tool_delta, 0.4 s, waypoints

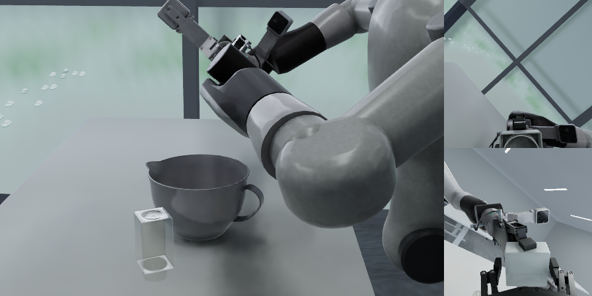R 14 210 1208, -25 -33 -91, -72 -56 40, 68. L 9 205 1192, -7 5 100, 65 -76 8, 57. Camera 568, 0 32 95, 100 0 0

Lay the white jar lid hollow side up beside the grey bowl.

R491497433497497500501 L500500500500500500460
